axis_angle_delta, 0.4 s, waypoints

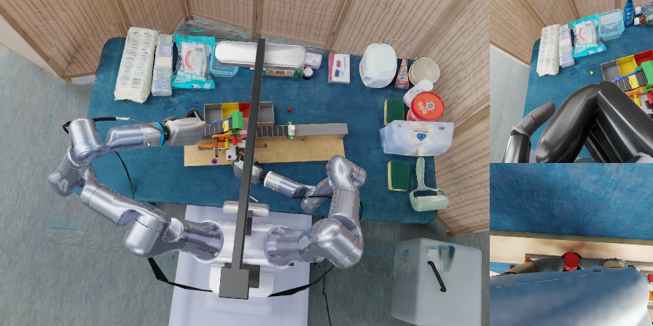R 335 23 32, 71 4 -70, -13 99 -7, 18, tips -10 101 114, -23 125 133, -28 81 85, -45 82 78, -63 85 73. L 310 200 396, 60 33 -73, 2 -92 -39, 39, tips -4 89 125, 14 127 148, 16 84 79, 34 89 74, 51 87 66. Camera -70 -10 1304, 29 3 -96, 9 -100 0

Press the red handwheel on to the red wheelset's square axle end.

right position: -0.3 0.7 0.0; rotation: 0.07 0.09 0.99 0.7; gripper: 0.0; thumb: 0.0 0.0 0.0; index: 0.0 0.0 0.0
left position: 0.0 -0.1 -0.1; rotation: 0.87 -0.16 0.47 0.3; gripper: 4.3; thumb: 0.0 0.1 -0.1; index: 0.0 -0.1 0.0; middle: 0.0 0.0 0.0; little: 0.0 0.0 0.0
